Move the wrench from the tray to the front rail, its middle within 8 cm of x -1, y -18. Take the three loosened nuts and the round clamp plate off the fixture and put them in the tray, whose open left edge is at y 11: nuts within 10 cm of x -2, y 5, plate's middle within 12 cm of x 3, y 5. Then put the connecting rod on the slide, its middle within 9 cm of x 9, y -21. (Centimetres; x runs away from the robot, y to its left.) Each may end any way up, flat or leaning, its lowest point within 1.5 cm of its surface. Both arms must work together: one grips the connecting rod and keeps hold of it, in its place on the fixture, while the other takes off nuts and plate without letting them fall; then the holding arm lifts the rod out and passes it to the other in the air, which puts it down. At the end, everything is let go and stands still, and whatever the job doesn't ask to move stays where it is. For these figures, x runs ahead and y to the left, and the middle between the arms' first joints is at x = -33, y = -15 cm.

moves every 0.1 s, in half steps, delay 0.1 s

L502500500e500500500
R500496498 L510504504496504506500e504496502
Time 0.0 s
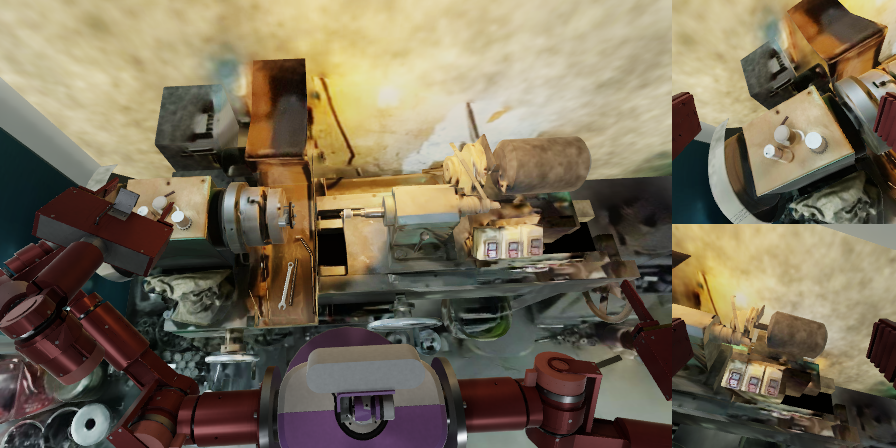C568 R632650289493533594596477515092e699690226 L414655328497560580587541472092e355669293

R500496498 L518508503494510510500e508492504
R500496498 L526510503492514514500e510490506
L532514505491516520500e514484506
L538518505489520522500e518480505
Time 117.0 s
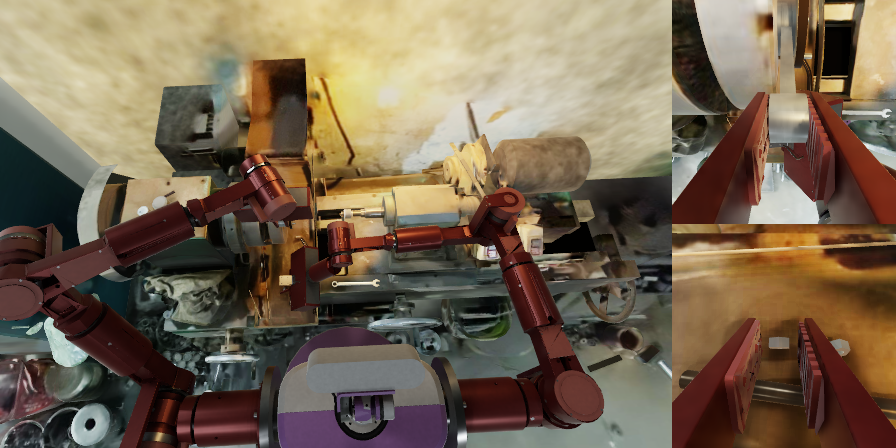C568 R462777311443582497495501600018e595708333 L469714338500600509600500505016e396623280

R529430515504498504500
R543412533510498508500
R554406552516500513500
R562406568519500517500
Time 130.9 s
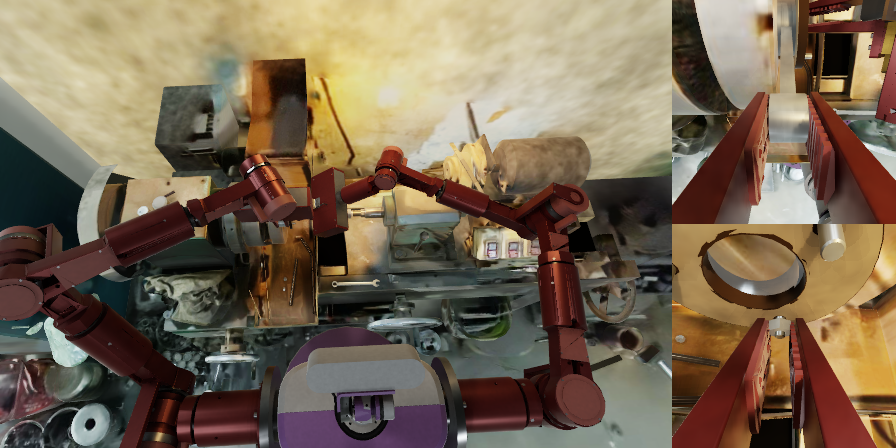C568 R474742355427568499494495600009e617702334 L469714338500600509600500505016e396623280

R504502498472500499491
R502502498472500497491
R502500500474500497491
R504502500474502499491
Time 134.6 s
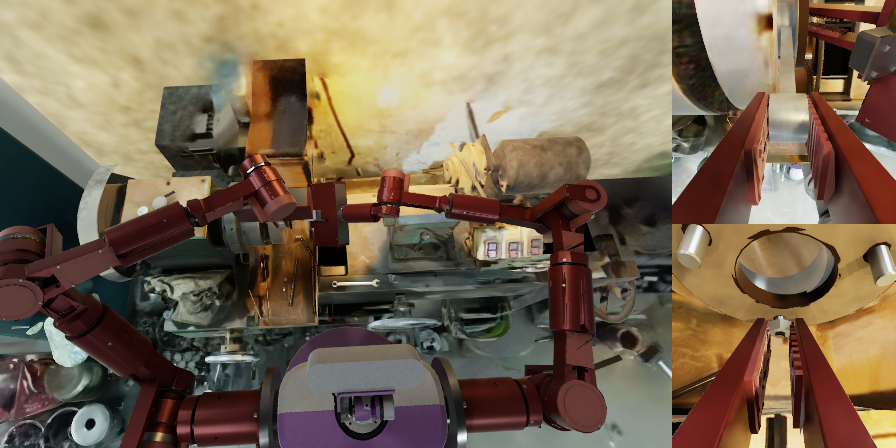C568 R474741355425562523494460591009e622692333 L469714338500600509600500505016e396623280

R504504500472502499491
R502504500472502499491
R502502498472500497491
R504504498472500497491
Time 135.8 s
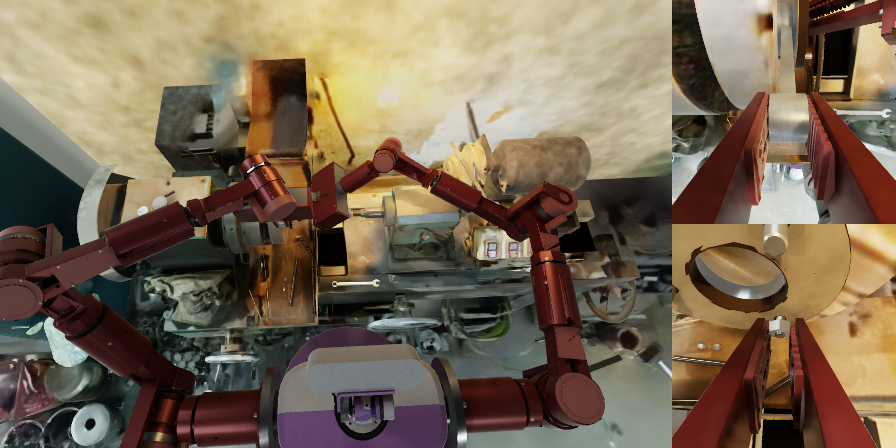C568 R474741354427566482494520598009e614704334 L469714338500600509600500505016e396623280

R504502504526502501491
R504502506534500501491
R504502504534500501491
R506502506534500501491
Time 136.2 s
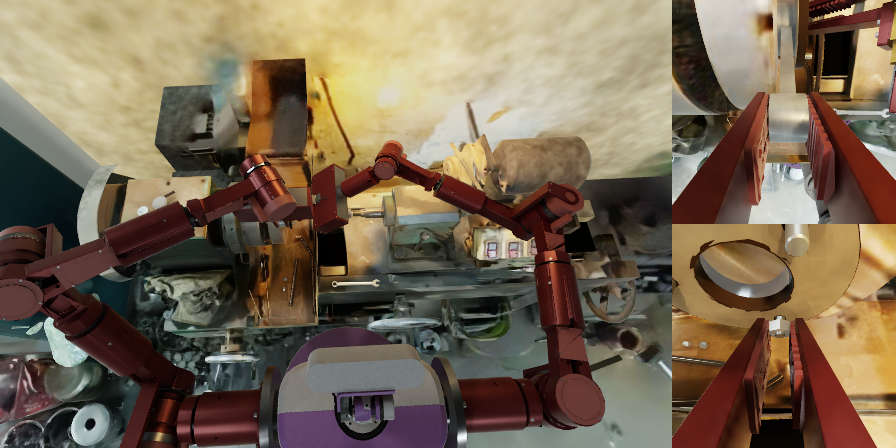C568 R474741355427567493495505600009e616701334 L469714338500600509600500505016e396623280

R506502506534498499491
R504502506534500499491
R504502506534500501491
R504502506534500501491
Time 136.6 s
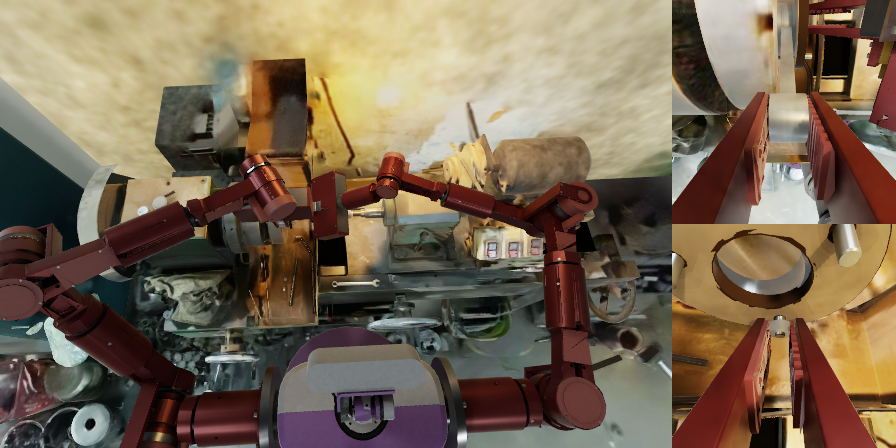C568 R474741355426566510495480598009e621696333 L469714338500600509600500505016e396623280

R504500506534500501491
R504500506534500501491
R504502506536500499491
R504500508536500499491
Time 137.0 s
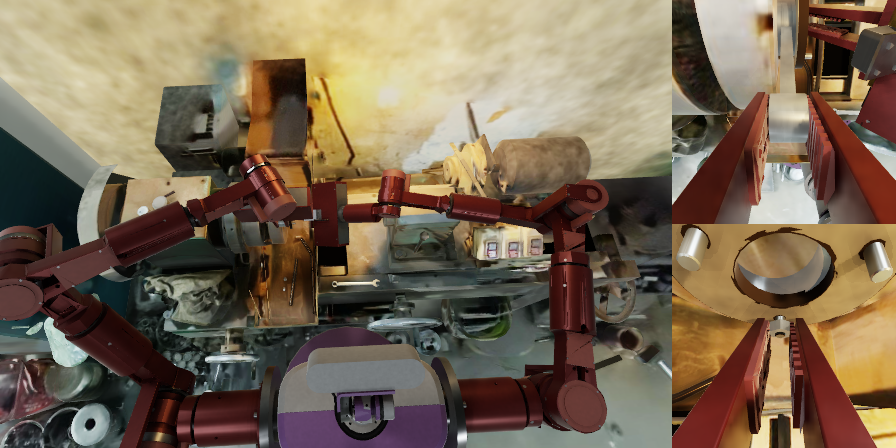C568 R474741355425560526496456590009e623691332 L469714338500600509600500505016e396623280

R504498508534498501491
R504500506534498501491
R504502506536500499491
R502502504510502498491
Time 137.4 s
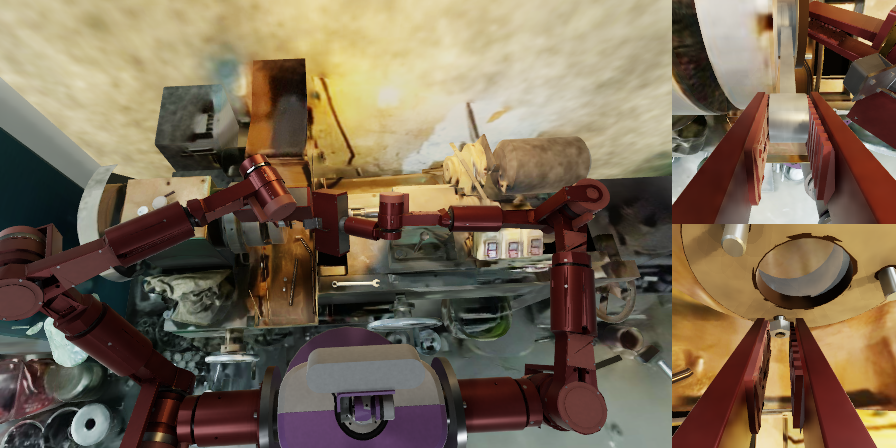C568 R474741356423551540496435576009e623689332 L469714338500600509600500505016e396623280

R502502500482500499491
R504502502474500499491
R504504502472502497491
R504504500472502497491
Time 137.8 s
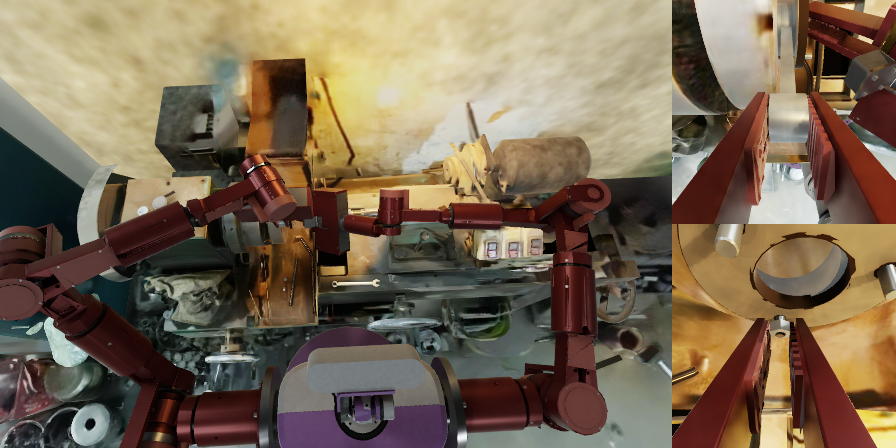C568 R474741355424555534495442581009e623688332 L469714338500600509600499505016e396623280

R504504500472502499491
R504504500472502499491
R504504500472502497491
R504504500472502497491
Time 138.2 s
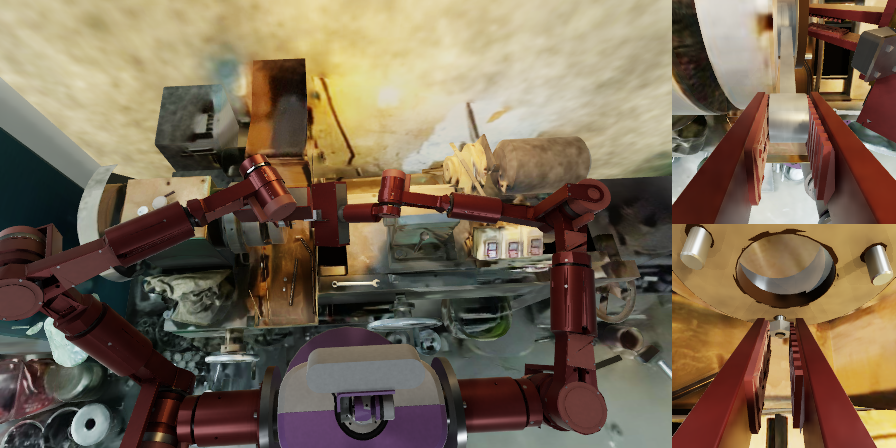C568 R474741355425562523494460591009e623689332 L469714338500600509600499505016e396623280

R504504500472500499491
R502504500472500499491
R504504500474502497491
R504504498474502497491
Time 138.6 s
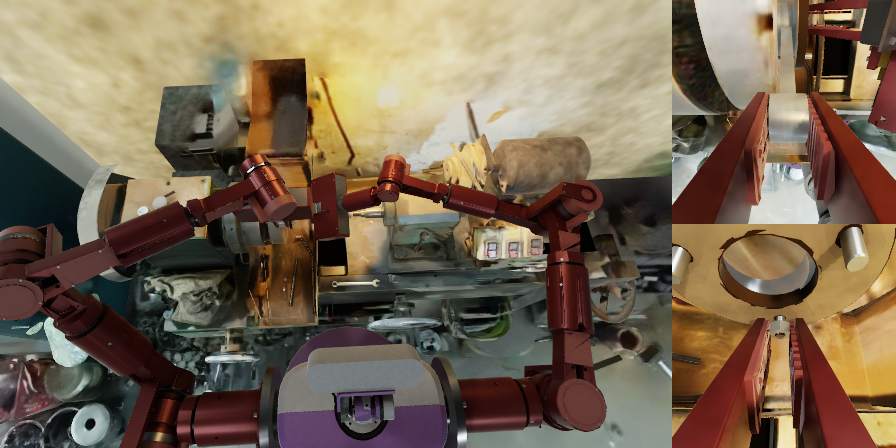C568 R474741355426566509494480598009e621694333 L469714338500600509600499505016e396623280

R504504500472500499491
R504504500472502499491
R504504498472502497491
R504504498472500497491
